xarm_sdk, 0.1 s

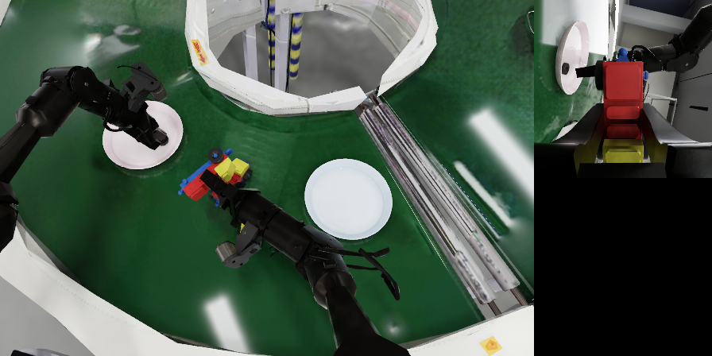R 408 66 148, 37 92 -8, -17 15 97, 31. L 535 248 44, 34 -21 -92, 58 81 2, 37. Camera 168 -115 748, 41 13 -90, 27 -96 -1
right.set_servo_cartesian([408.3, 66.2, 147.8, 94.4, 12.2, 158.9])
right.set_gripper_position(309)
left.set_servo_cartesian([535.4, 248.2, 44.1, 178.5, 23.5, 143.8])
left.set_gripper_position(367)

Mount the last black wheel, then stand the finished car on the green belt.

right.set_servo_cartesian([408.3, 66.1, 147.7, 94.5, 12.2, 158.9])
right.set_gripper_position(0)
left.set_servo_cartesian([530.7, 242.7, 51.8, 180.3, 23.7, 144.6])
left.set_gripper_position(371)
